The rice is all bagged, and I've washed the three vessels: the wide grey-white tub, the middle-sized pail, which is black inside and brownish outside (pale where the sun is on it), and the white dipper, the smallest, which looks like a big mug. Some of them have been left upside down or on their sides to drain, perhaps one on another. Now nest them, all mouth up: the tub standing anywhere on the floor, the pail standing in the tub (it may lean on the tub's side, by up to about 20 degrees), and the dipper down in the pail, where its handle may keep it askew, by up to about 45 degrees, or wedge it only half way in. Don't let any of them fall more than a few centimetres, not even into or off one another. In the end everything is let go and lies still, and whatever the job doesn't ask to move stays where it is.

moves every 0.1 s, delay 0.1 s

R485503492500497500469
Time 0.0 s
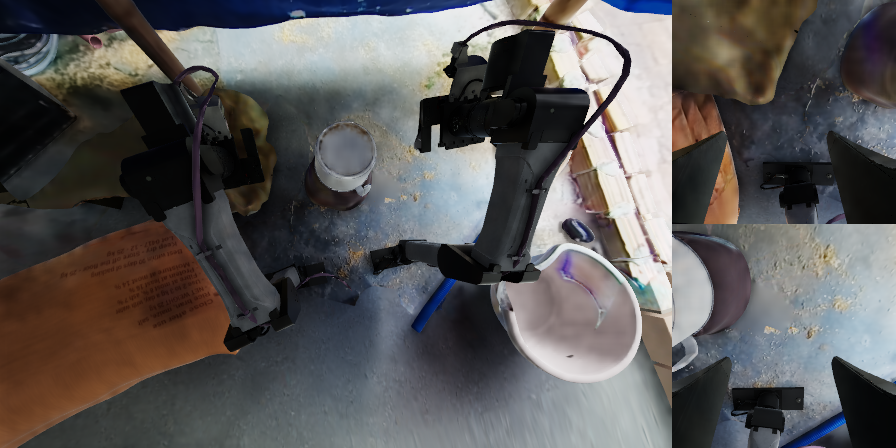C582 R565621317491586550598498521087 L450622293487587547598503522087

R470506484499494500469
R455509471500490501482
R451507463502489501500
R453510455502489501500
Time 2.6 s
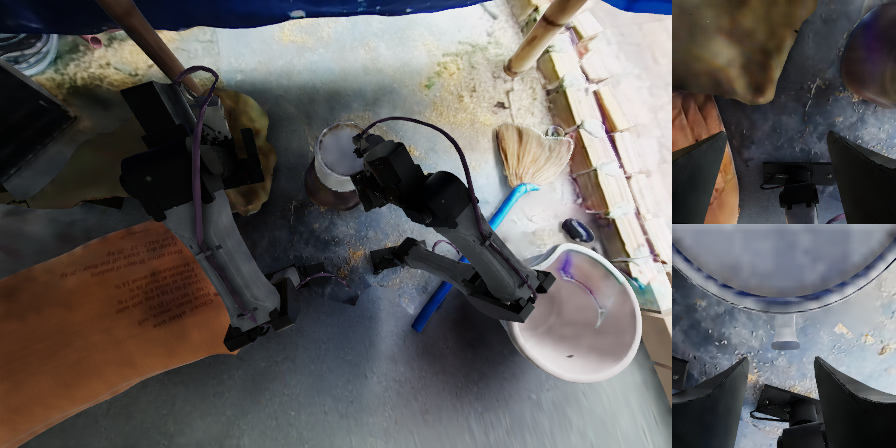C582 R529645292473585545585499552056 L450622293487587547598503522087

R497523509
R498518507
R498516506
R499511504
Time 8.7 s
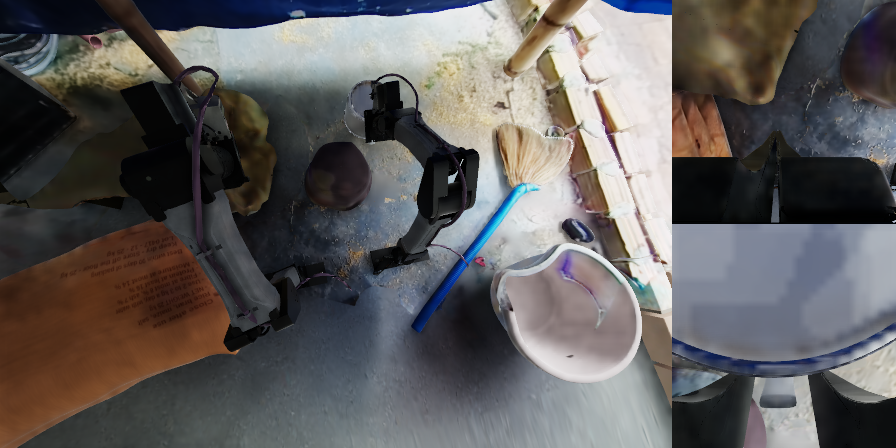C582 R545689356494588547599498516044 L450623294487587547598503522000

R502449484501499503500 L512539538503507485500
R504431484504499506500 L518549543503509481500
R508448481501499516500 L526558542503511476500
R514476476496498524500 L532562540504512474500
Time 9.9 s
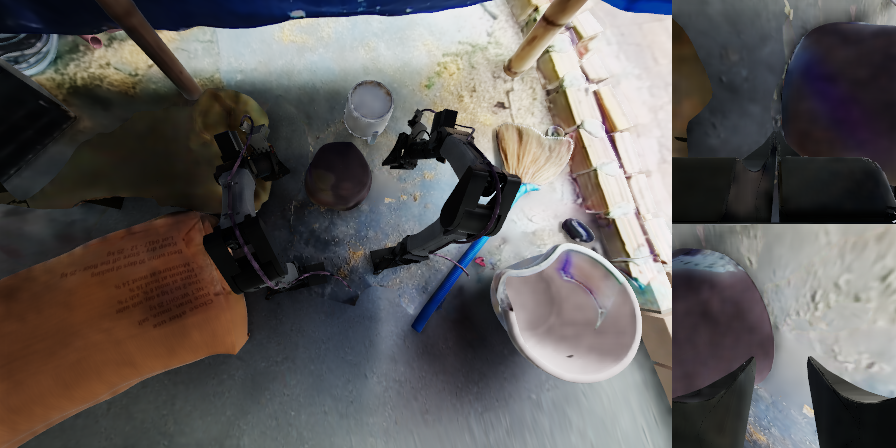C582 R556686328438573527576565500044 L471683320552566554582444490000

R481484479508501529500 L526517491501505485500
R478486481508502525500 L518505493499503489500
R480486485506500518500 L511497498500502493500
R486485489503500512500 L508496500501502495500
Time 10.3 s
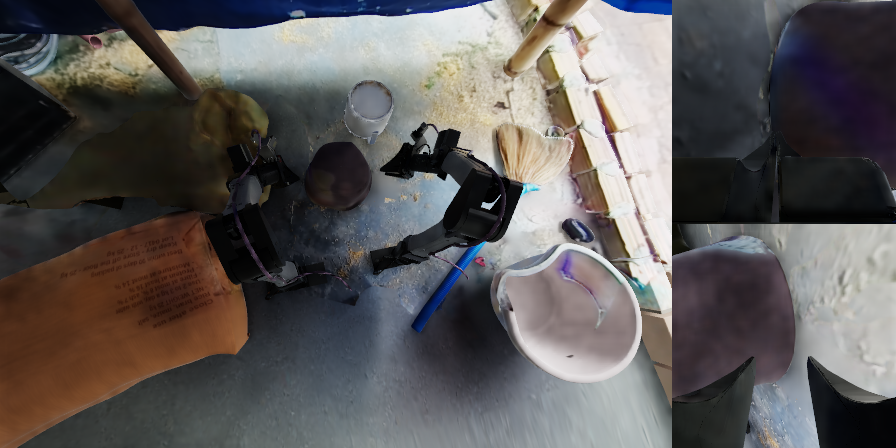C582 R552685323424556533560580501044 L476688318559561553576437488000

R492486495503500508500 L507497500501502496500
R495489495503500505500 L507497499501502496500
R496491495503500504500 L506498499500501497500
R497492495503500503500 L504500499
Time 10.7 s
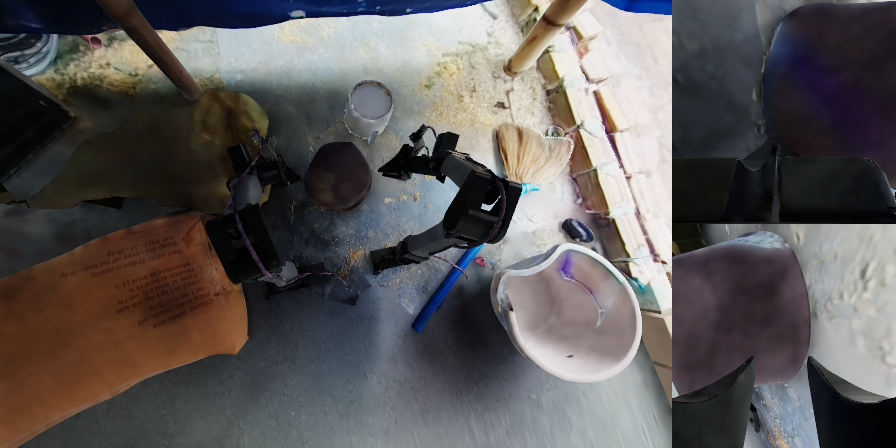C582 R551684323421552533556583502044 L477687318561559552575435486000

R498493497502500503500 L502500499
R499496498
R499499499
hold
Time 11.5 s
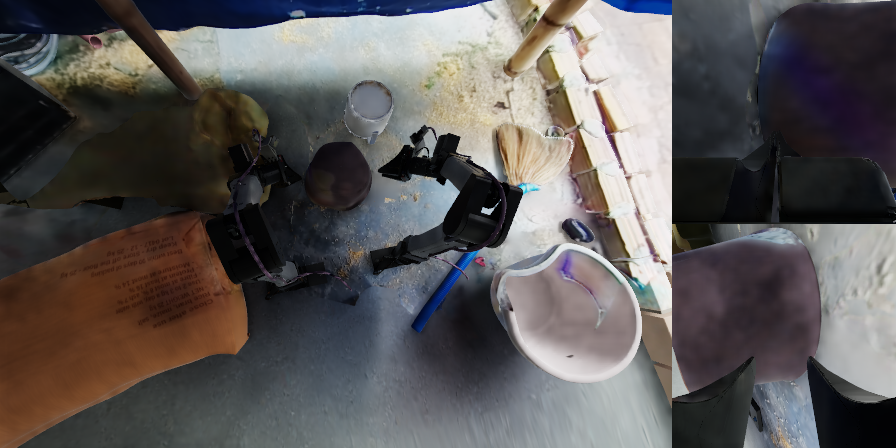C582 R550682323420549536554584505034 L478687318562558553574434485000

R476516495497500500486 L509528499
R476512493493500501500 L511521498
R483504494494501500500 L510508499
R486499494495501499500 L510502497
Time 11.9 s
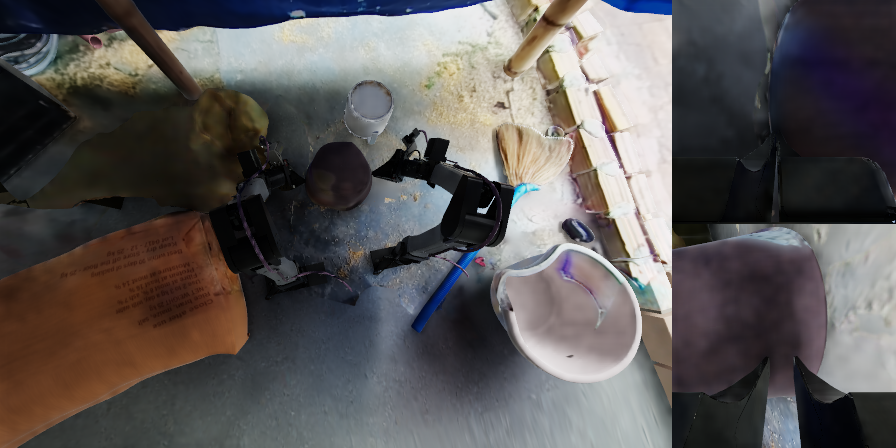C582 R544686322420548536553584506020 L480695318562558553574434485000

R486497491496500499500 L511500495
R485496490496499500500 L513498494
R483491490496498501500 L513497494
R482486490496497501500 L513497494
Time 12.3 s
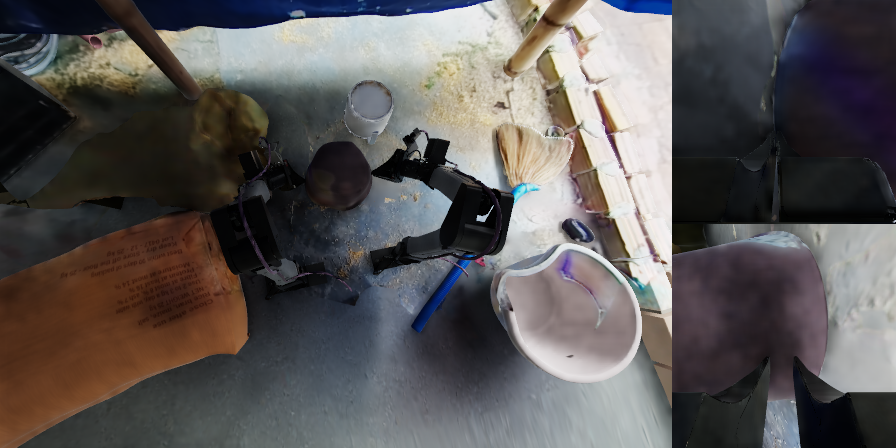C582 R544684322424551540557582504019 L480695319560559554575435488000

R482486490496496502500 L513497494499503498500
R481487491496495502500 L512497494499503498500
R481488493496495502500 L512497494499503498500
R481487494497495502500 L512497494499503498500
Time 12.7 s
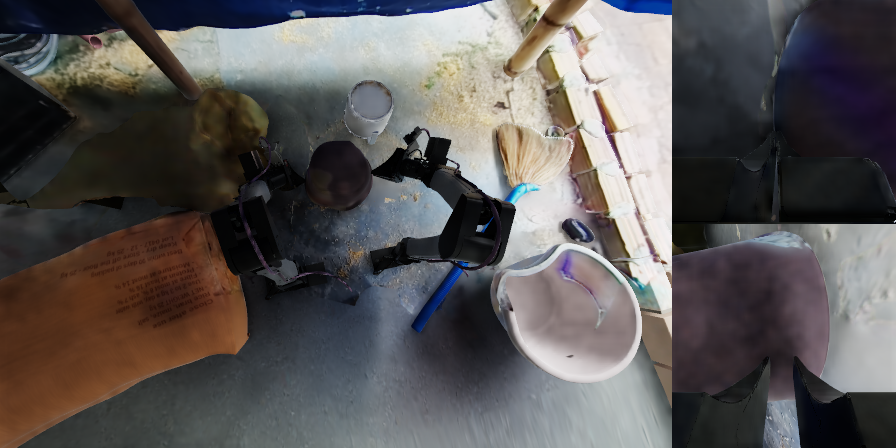C582 R543681321426553540559581503019 L480695319559559554576436488000

R480486494498495502500 L512497494499503498500
R480486494498494502500 L512497494499503498500
R480486494497494503500 L512497494499503498500
R480488494497494503500 L512497494499503498500
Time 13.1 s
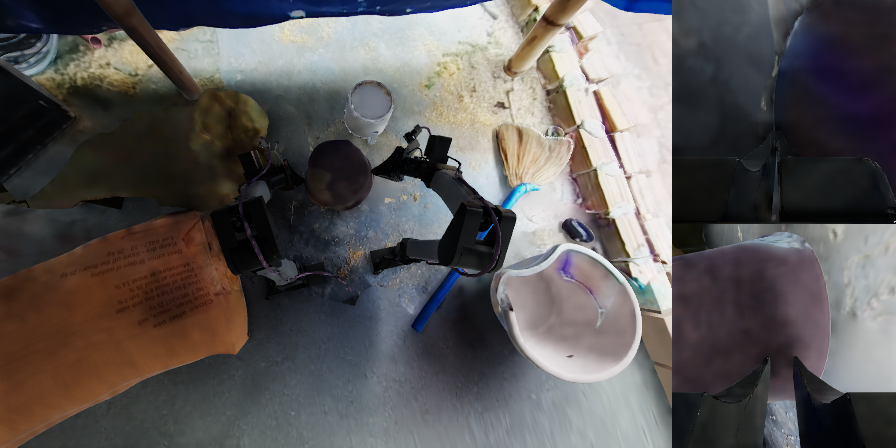C582 R542678321427555541561579502019 L480695319559559554576436488000

R481491494497494504500 L512497494499503498500
R482493494497494504500 L512497494499503498500
R483494493497493504500 L512497494499503498500
R483494493497493504500 L512497494499503498500
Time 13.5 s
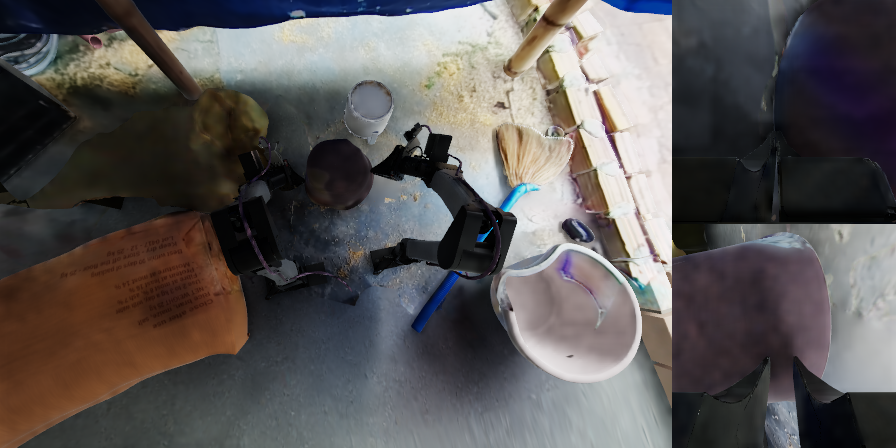C582 R542677321428556541562579502019 L480695319559559555576436488000

R483495494498493504500 L512497494499503498500
R483495494498494504500 L512497494499503498500
R483495494498494504500 L512497494499503498500
R483495494498493504500 L511497494499503498500
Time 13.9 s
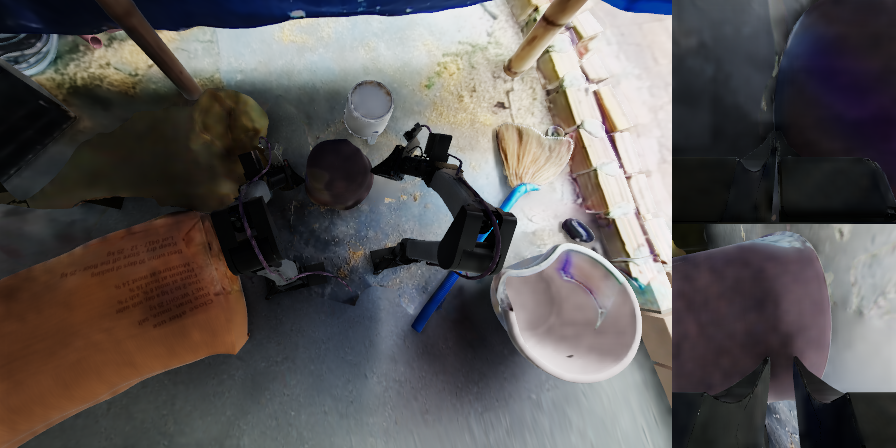C582 R542677321427556540561579502019 L480695319559560555576436488000

R483495494498493504500 L511497494499503497500
R483495494498493504500 L511497494500503497500
R483495494498494504500 L511497495500503497500
R483495494498494504500 L511497494499503497500
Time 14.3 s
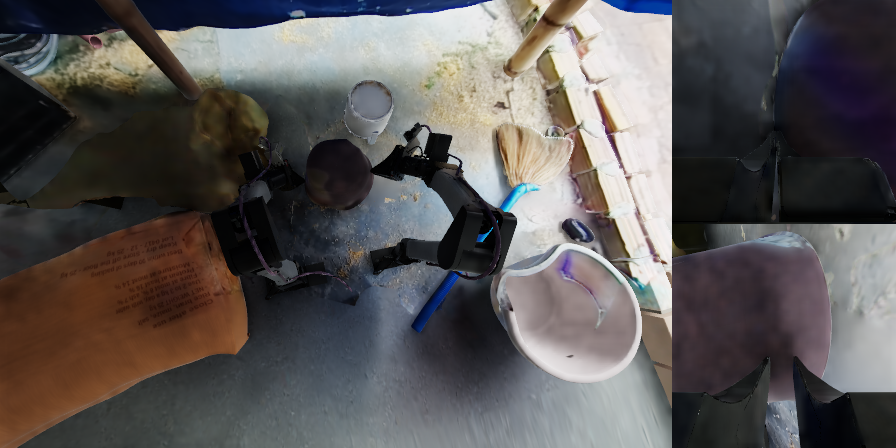C582 R542677321427556540561579502019 L480695318558560555576436488000

R483495494498493504500 L511497494499503497500
R483495494498494504500 L511497495500503497500
R483495494498493504500 L511497496500503497500
R483496494498493504500 L511497495499503497500
R483495494498494504500 L511497495499503496500
R483495494498494504500 L511497495500503497500
R483496494498494504500 L511497496500503497500
R483496494498493504500 L511497495499503496500
R484496494498494504500 L511497495499503496500
R484496494498493504500 L511497495499503496500
R486495494498494502540 L511497496500503496500
R488494495498494500540 L510497496500503496500
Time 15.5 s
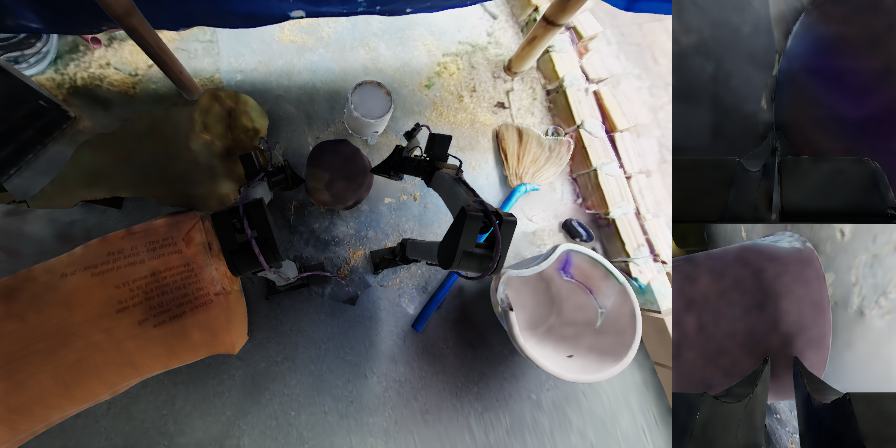C582 R542677321428556541562578502036 L480695318558560555577437488000

R486492493498493501540 L510497495499504496500
R484494492498493502518 L510497495499504496500
R481494492499493505510 L509497496500504496500
R477494492498492509500 L509497496500504496500
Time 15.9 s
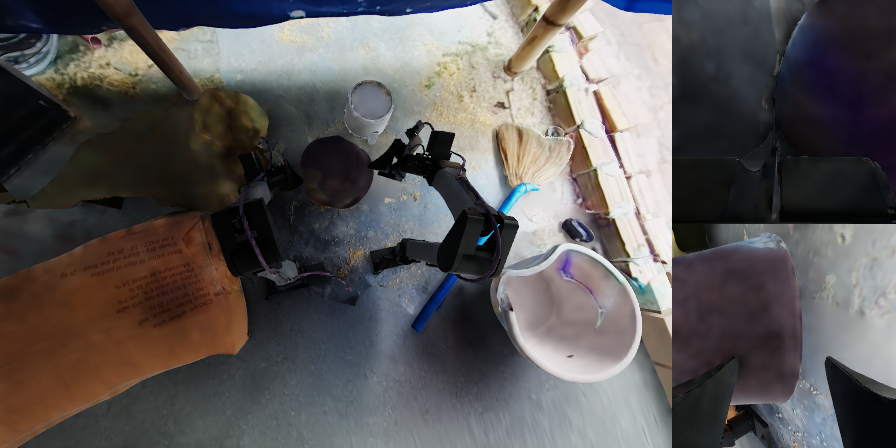C582 R542674321428556541562578501075 L480695318558560555577437488000

R473492491497492516500 L509497496500504496500
R470493489496493521500 L508497496500503496500
R469495486492494525500 L508497496500503496500
R468497483488493527500 L507497497500503496500
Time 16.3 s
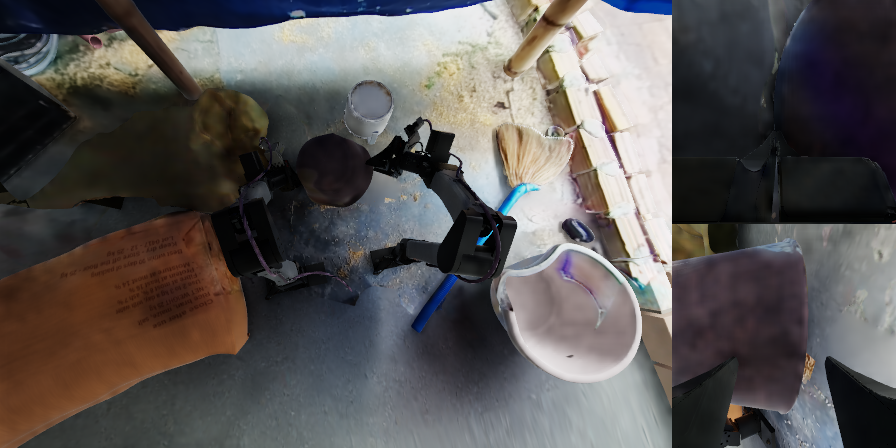C582 R537669323419540543549587511075 L480695318558560554577437488000

R467498482485493528500 L506497497500503496500
R467500480483493529500 L505497498500502497500
R468501479479493527500 L504497499501502497500
R470504479474493525500 L503497500501502498500
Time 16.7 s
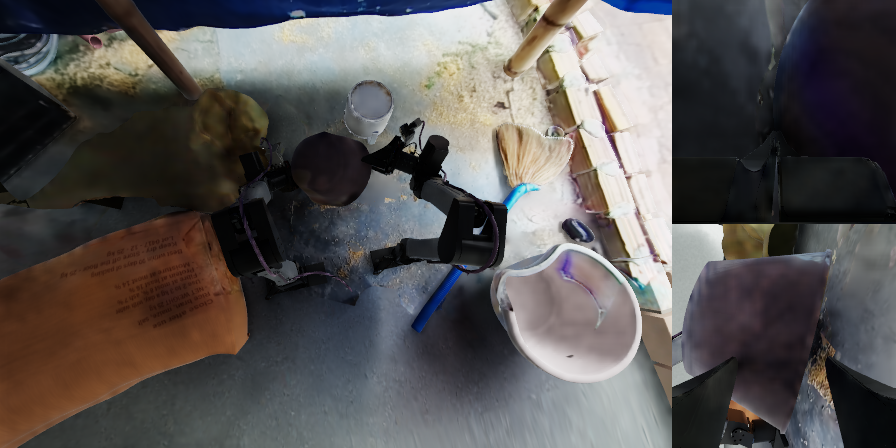C582 R530663323410512541523595523076 L481695317560560553576436487000

R477509483473494517500 L502497501
R485514487473496510500 L502497501
R489515491481497504500 L501497502
R490514493489497501500 L501498502
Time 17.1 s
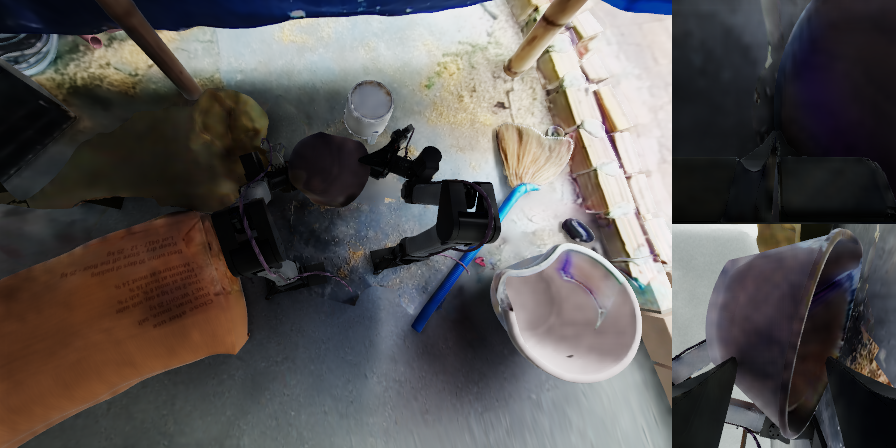C582 R527662320407505537508600506077 L481695317561560553575435486000

R491514494493497500500 L500498503
R491514495494497499500 L499498503
R491515495495497499500 L499498503
R491514495496498499500 L499498503
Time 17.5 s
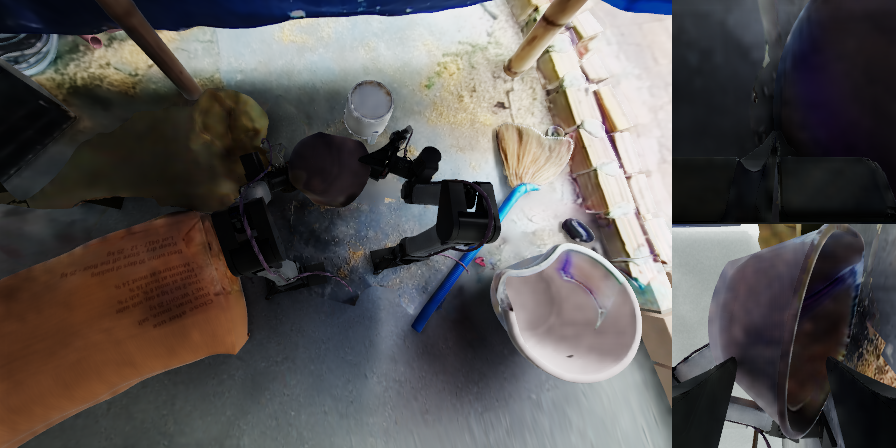C582 R527662320407505537507600503077 L482695317561559552575435486000

R491514495497498499500 L499498503
R492514495497498499500 L499498503
R492514495497498498500 L499498503
R492514495497498498500 L499498503
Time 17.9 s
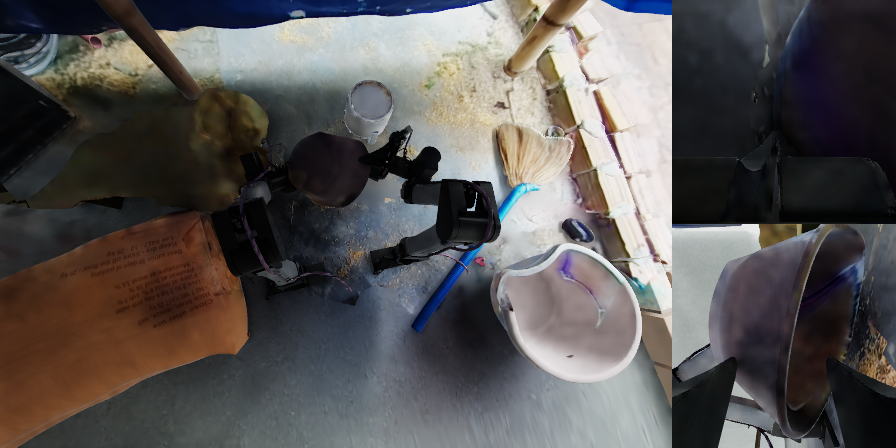C582 R527662320407505536506600502077 L482695317561559552575435486000

R492514495498498498500 L499498503
R492514496498498498500 L499498503
R492514496498498498500 L499498503
R492514495498498498500 L499498503
R492514495498498498500 L499498503
R493502495498498498460 L499498503
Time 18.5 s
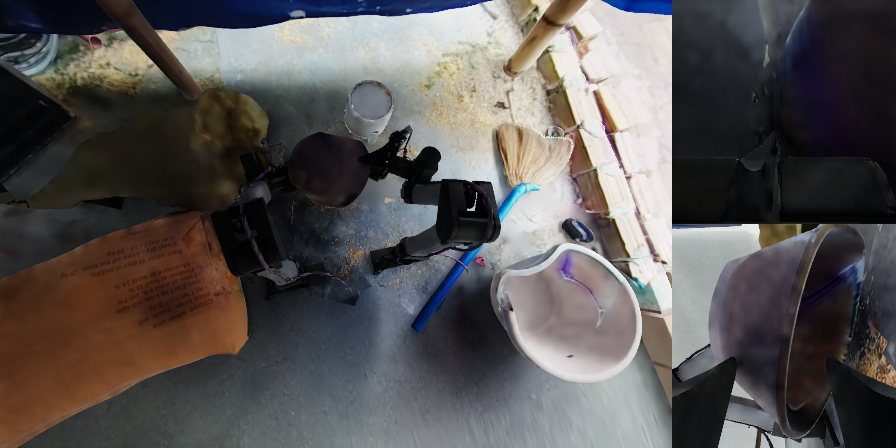C582 R527662320407505536506600502077 L482695317561559552575435486000

R494489495498498498460 L499498503
R491480494499498498460 L499497503
R488476495501497498460 L500497503
R488467499503498498460 L499498503
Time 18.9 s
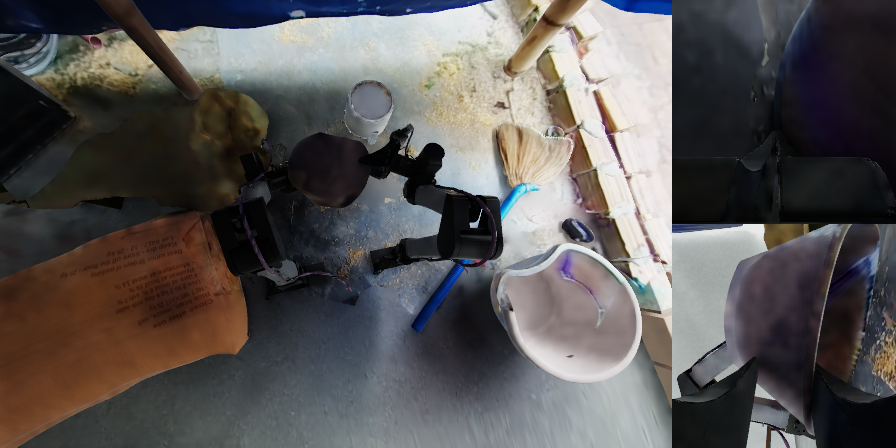C582 R526655318406507535506600497037 L483695316563558551573433486000

R488461501504499498464 L495499505
R487457500505499498468 L492500506501497504500
R488456502506500498473 L491500506501497504500
R492458504506502498479 L491500506502498504500
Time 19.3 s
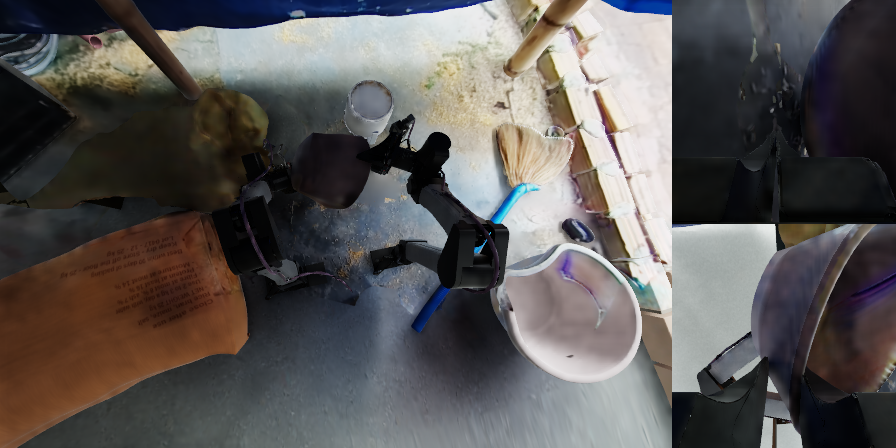C582 R522641316405507531506600496015 L484695315565558550571431488000

R495460507505503499486 L492498505503499504500
R500467511504505498500 L492501504502498504500
R501460512506505499500 L492502502501498504500
R501462509509504500500 L493502501500498504500
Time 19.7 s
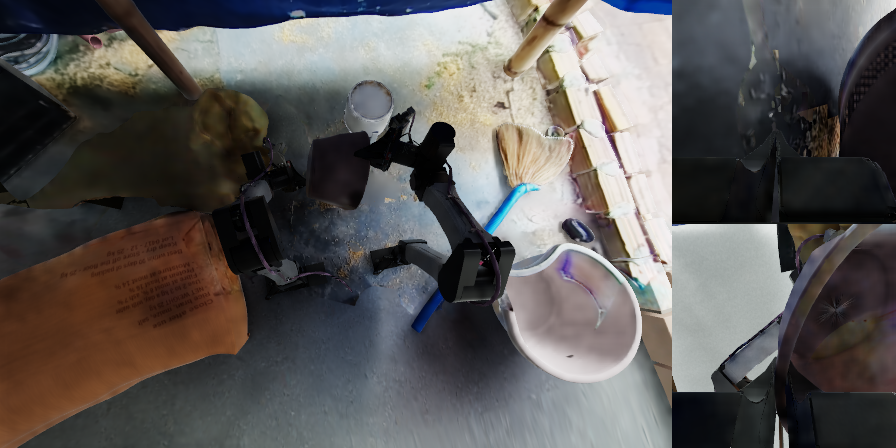C582 R521635316405510531508599491005 L484694317565557551571432485000

R501469507510503500496 L494502500500498503500
R501478506507503500496 L496501500
R501481507506503500496 L497500499
R501480507506503500496
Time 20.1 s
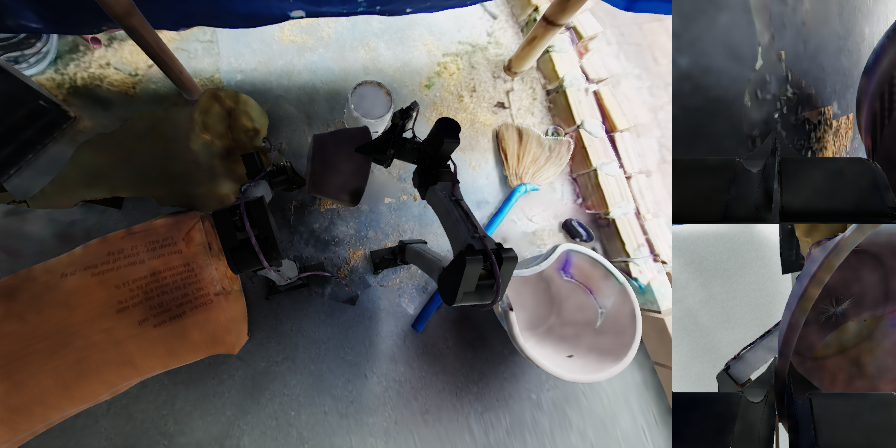C582 R521632317406509532508600495005 L483695317563558551573433486000

R501480506506502500496
R501483505505502500496
R501489503504501500496
R501496502 L500501498
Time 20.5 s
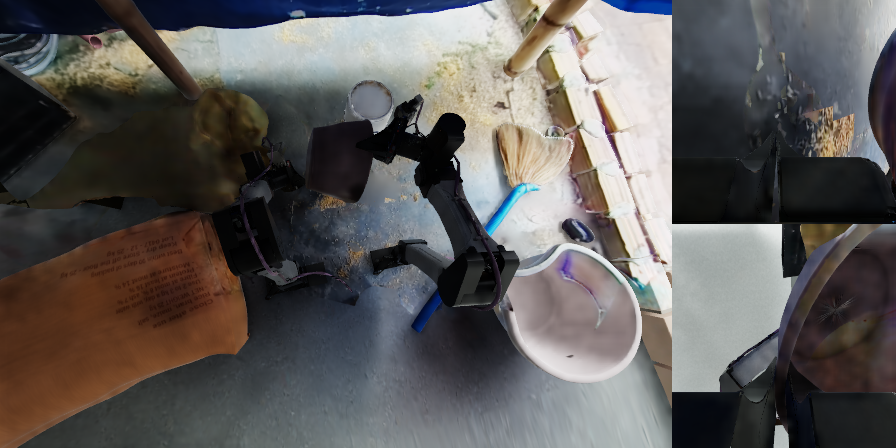C582 R521627318406508533508600500005 L483694317562558552574434486000

L501501498
L501501498
L501501498
L501501498
R504492503502505497496 L501501498
R508485505505509493496 L501501498
R516480505511513487496
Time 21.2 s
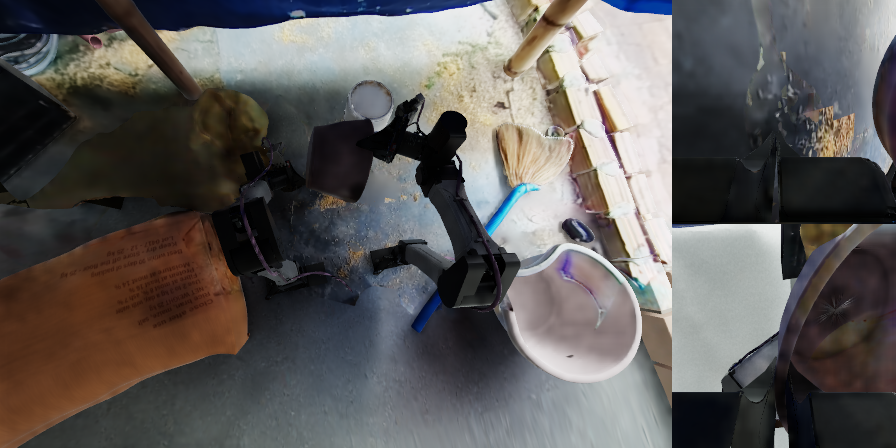C582 R521626318407512536511599495005 L483695317562558552574434486000

R524478507516516483496
R533483506519517479496
R537487505520518477496
R542491501519517474496
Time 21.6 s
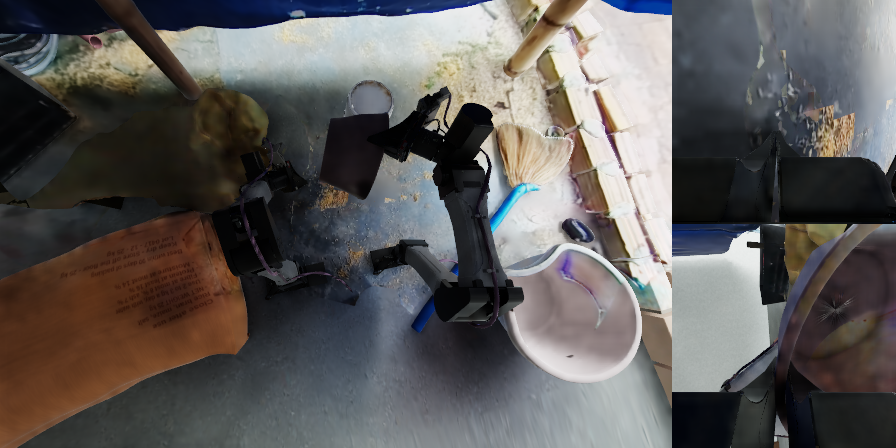C582 R530620318418524553529596501005 L483695317562559552574434486000

R545491498518516473496
R548492494516515471496 L503486506498500503500
R549493492515515470496 L506472511496500505500
R550494489513514469496 L515467528495499514500
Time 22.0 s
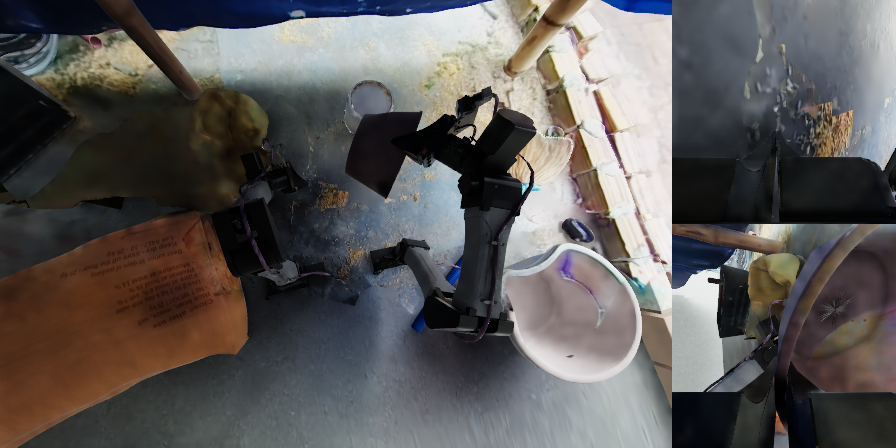C582 R544617314439537570553584502005 L483693315562562548574433491000

R551495487511513469496 L524468544496498522500
R552496485509512468496 L537480549495494528500
R552497483506512467496 L542491550495489532500
R553497481504511467496 L546497548498484533500
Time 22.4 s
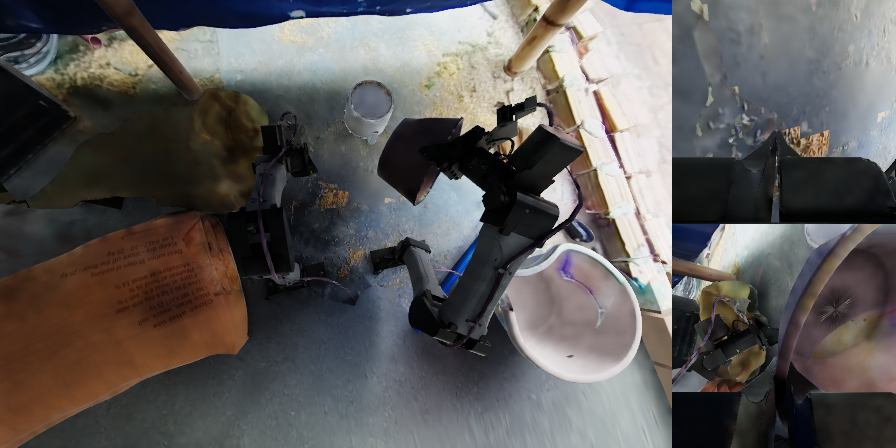C582 R561615308465547581576565495005 L498682328548576545587452488000

R554497480502511467496 L547504545500481533500
R556497479499510467496 L548504538505479530500
R556497477496509467496 L549500536510478528500
R558496476492508467496 L549495530514478524500
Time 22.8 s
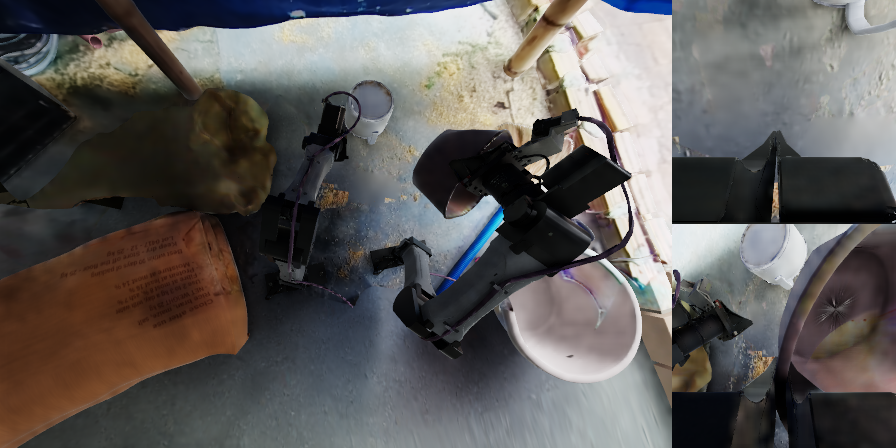C582 R577613299495554584589540480005 L519680338520583552598480495000

R561497475489508468496 L550492527517479520500
R566499473485507470496 L545492520518480516500
R569501469482507472496 L540493516518482514500
R570501466480505474496 L532498517516484511500
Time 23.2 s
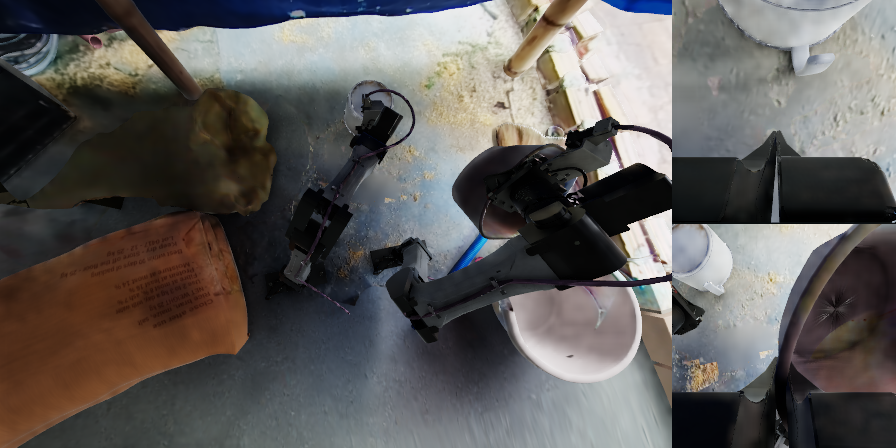C582 R596610289524562575592510462005 L539676343501575567600495504000

R570501463479503476496 L527503519515486509500
R568503459478501480496 L513507516510489507500
R566505456477499483496 L503507512507491505500
R563508453477498486496 L499504509504493503500
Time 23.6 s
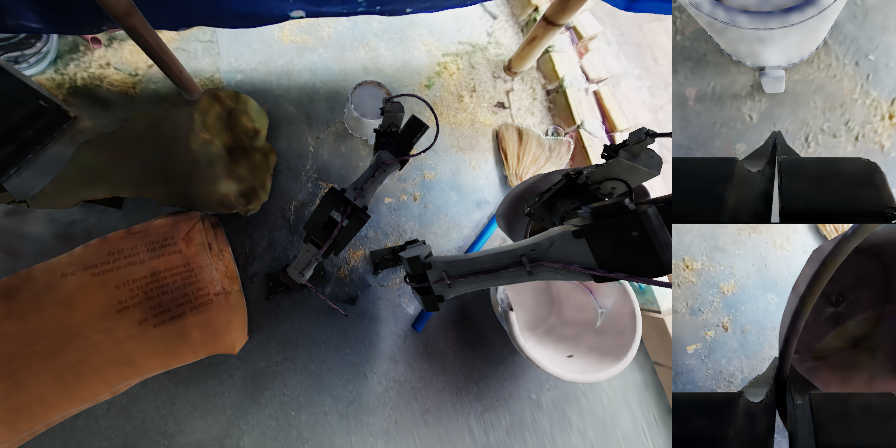C582 R618609276543569558587485453005 L546676346491567573599501512000

R561511452478497489496 L501502508504495502500
R555513448479496492496 L502503507503496502500
R553515446480495494496 L502505506502497502500
R549519444481493496496 L503505504
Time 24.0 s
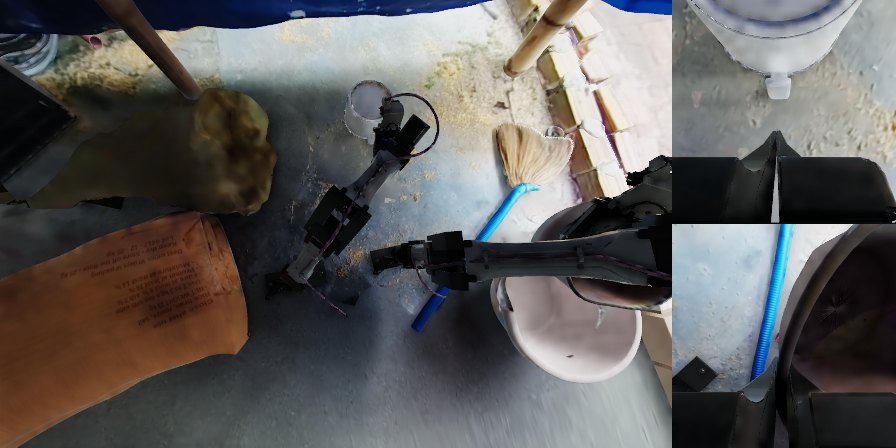C582 R636613259550576542584469455005 L545676347488565575599501515000

R547522443481492498496 L503504502
R542526442483491500496 L503501501
R539530441484491501496
R533535442486490502496
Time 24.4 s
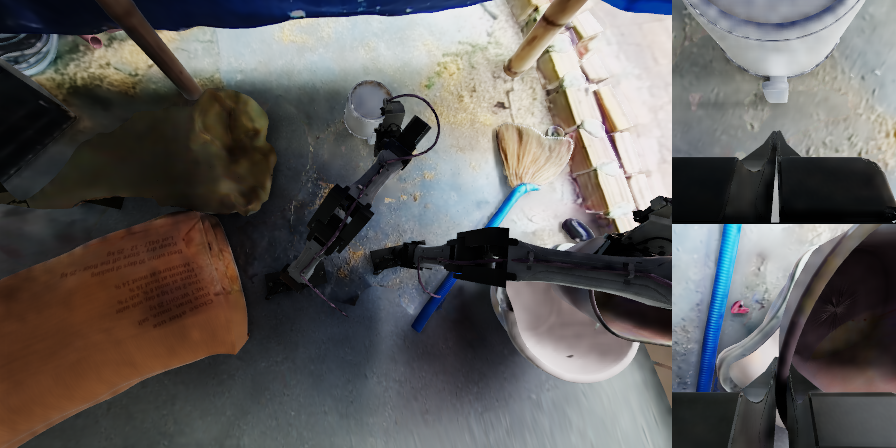C582 R650620240548582530585464462005 L546677348486565575599502516000

R529537443488490503496
R522539452490490504496
R516542459492490505496
R507541474496490505496
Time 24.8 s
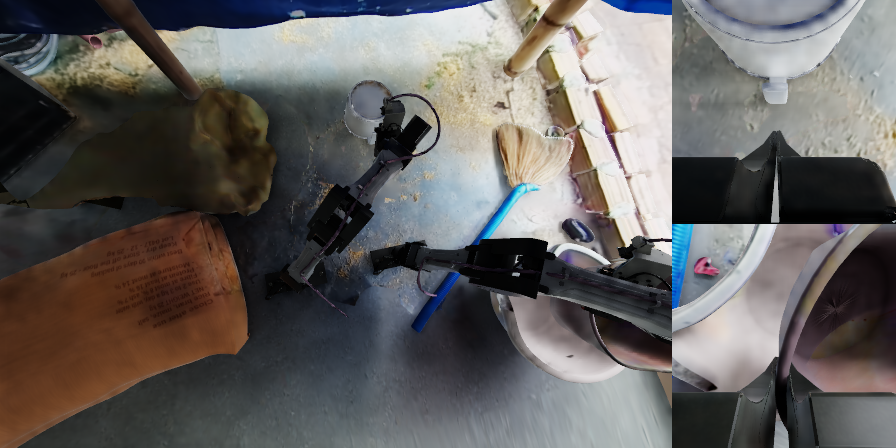C582 R657630223544587523588463470005 L546676348486564575599502516000

R499543485499492507496
R498534494501494506496
R499523498501495504496
R501515499501496502496
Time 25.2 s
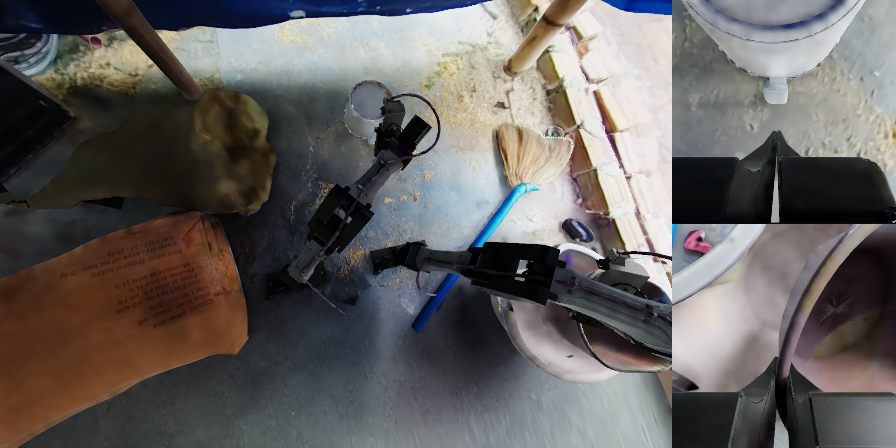C582 R657637219539589524591466475005 L546677348486565575599502516000

R501514499501497502496
R501514499502498503496
R500514499502498503496
R500512500502499502496
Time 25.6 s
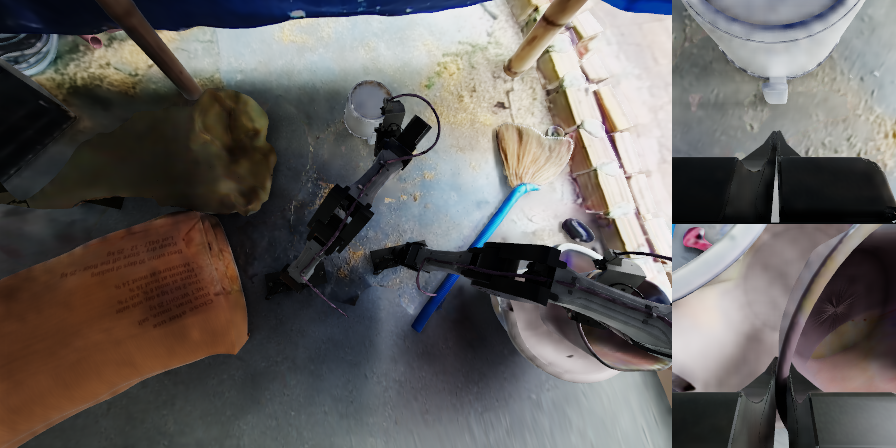C582 R657639219538589524591467477005 L546677348486565575599502516000

R501508501
R501504502
R501501502
hold
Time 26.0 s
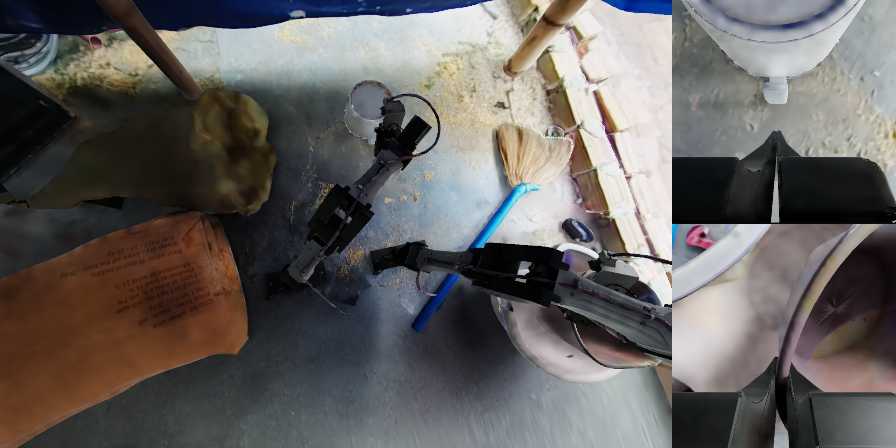C582 R657641219537590525592468477005 L546677348486565575599502516000

hold
hold
hold
hold
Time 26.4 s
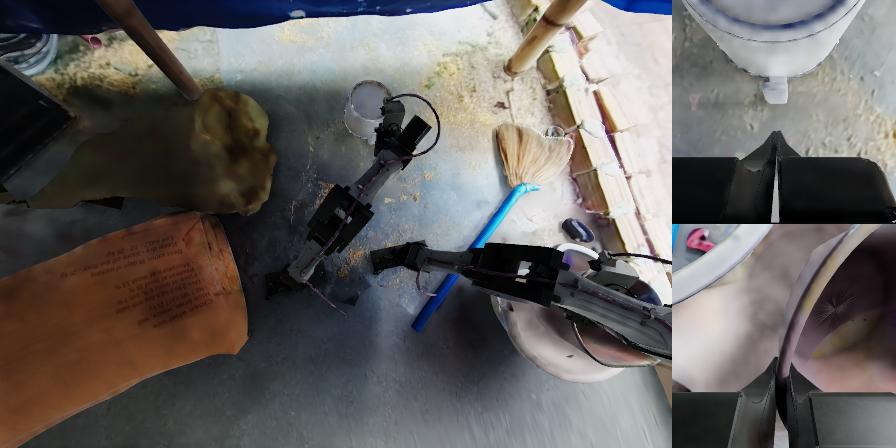C582 R657641219537589526592468477005 L546677348486565575599502516000

hold
R501509495 L500501501500500500540
R502518491 L499502502500500500540
R501530488500499501496 L498505506500500500540
R501537489 L497507509500500500517
R500541493500497501496 L497510513500500500511
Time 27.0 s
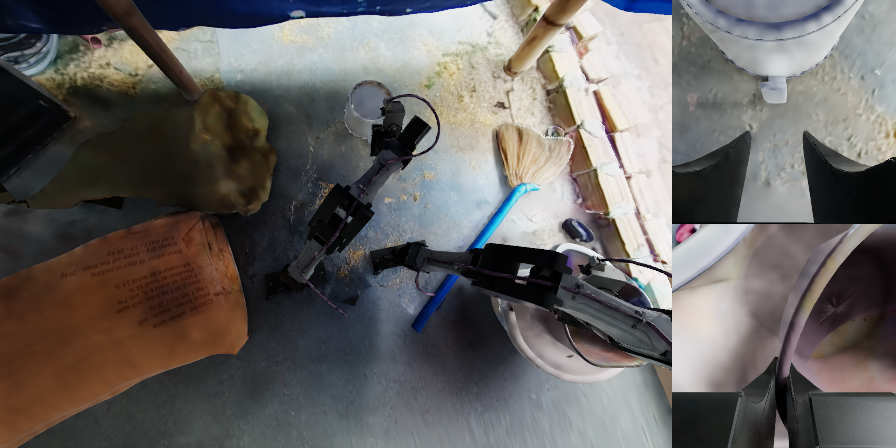C582 R659650215538589525592468476005 L546678348487565575599502516053

R499543496500497501496 L496512517
R498539500500497501496 L493514522
R498535501500497501496 L491515524500498500500
R498526502 L491514522
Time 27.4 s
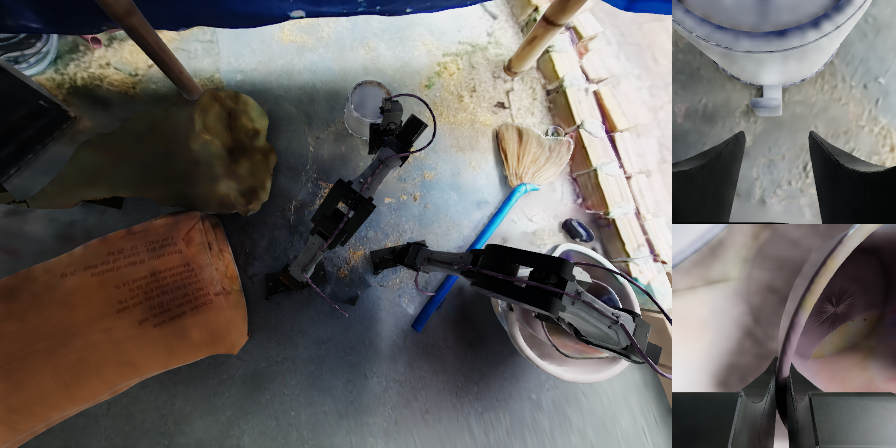C582 R659665214536589526592469479005 L546683354486566574599502516055

R499520502 L493511519
R500514501 L495507514
R500511501 L497502511
R500507501 L497499507
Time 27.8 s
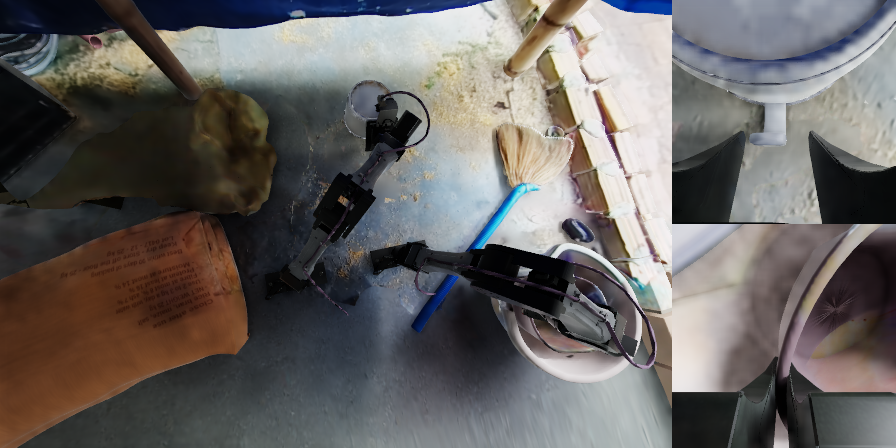C582 R658671214536589526593468480005 L545687357485566573598502517055

R499504501 L497498506
L496498505
L496498505
L496498505
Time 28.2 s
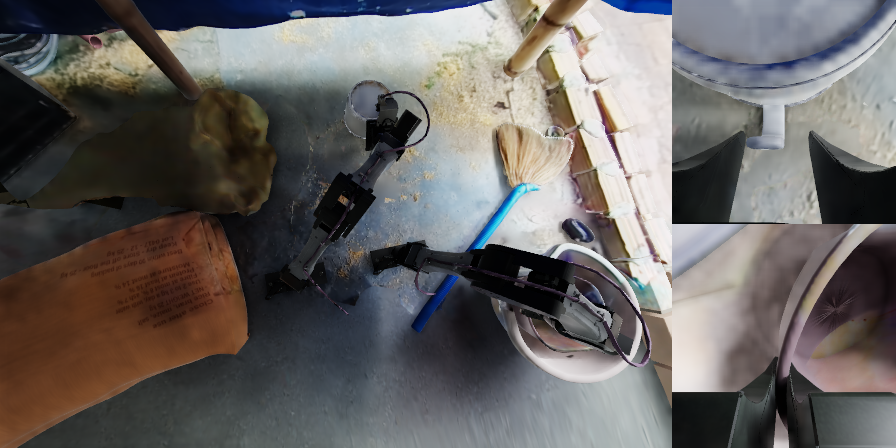C582 R658671214536590526593469480005 L545687358486566574599502517055

L496499504
L498499502
hold
hold
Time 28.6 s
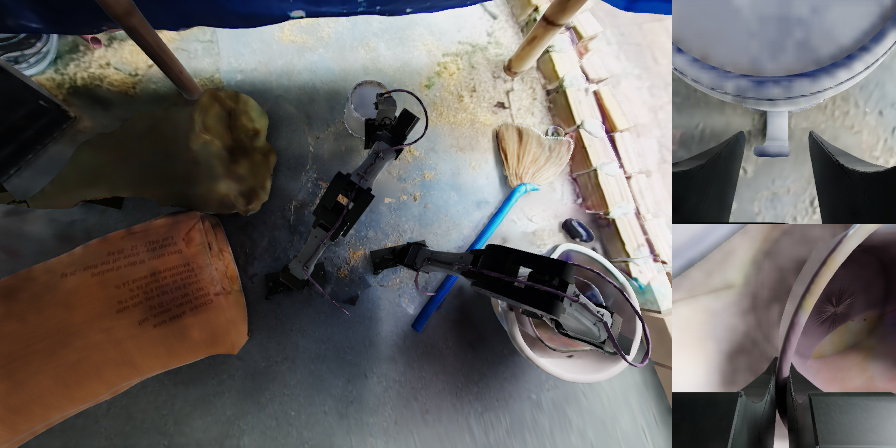C582 R658671214536590526593469480005 L544687359486566574598502517055

hold
R500500501500499500524 L501500500500500500460
R500501501500499500524 L501500500500500500460
R500501500500500500518 L501500500500500500461
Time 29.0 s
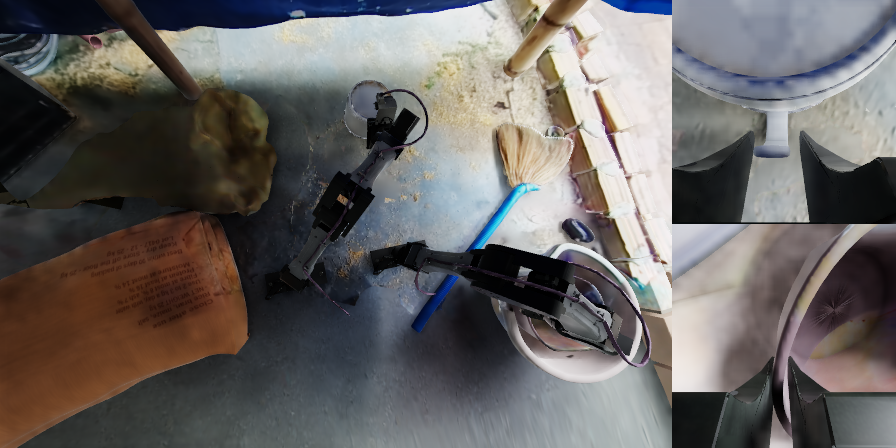C582 R659671214537589527593467481027 L544687359486565574598502517022

R498501500 L500501499500500500479
R497502500 L500501500500500500479
R497502500 L500501499500500500479
R491485499 L506487497499501498490
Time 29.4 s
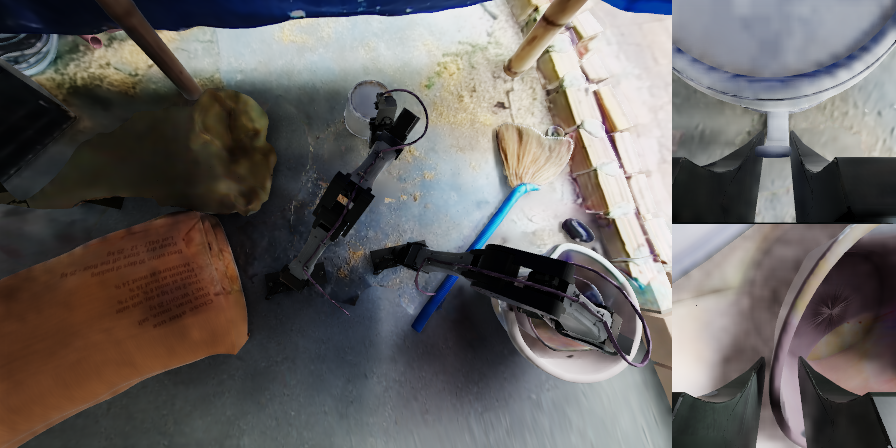C582 R659671214537589527593467481028 L544687359486565574598502517022

R486467498 L513472494499503495490
R483445499501503500500 L526458488498506489490
R488426498500505496500 L537447483499508482490
R491432512506513497500 L550437475499510475490
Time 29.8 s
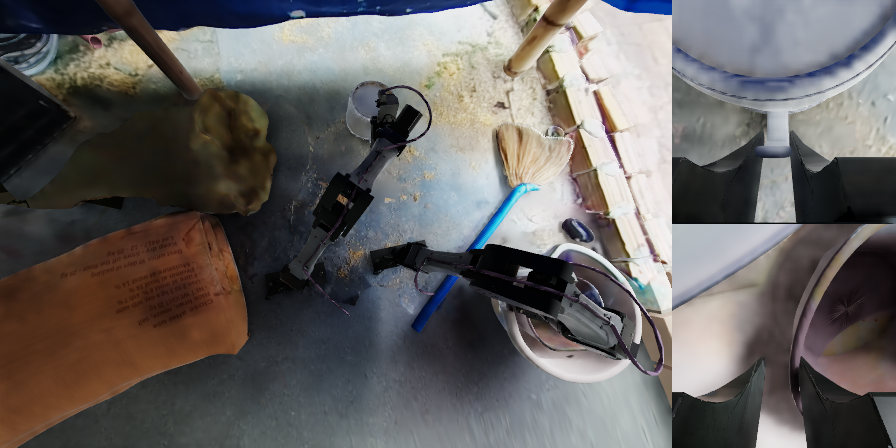C582 R652661216530590530594476478028 L547684357490570570599500514022

R495447524513520500500 L560428467499512470490
R495464535519526506500 L565422462500513466490
R496471541523528510500 L565420461500512464490
R497473545524529512500 L561426459498512464490
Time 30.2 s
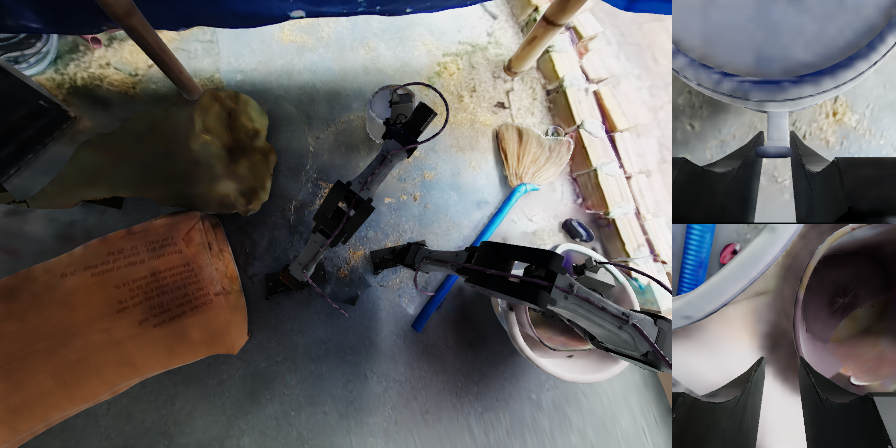C582 R649649223532587536588486456028 L565671347518572566597474502022

R498475545525529513500 L557435457496512465490
R500478545526529516500 L554446454493512466490
R501480545526528518500 L552453451491512467490
R503482545526527520500 L550457449490513468490
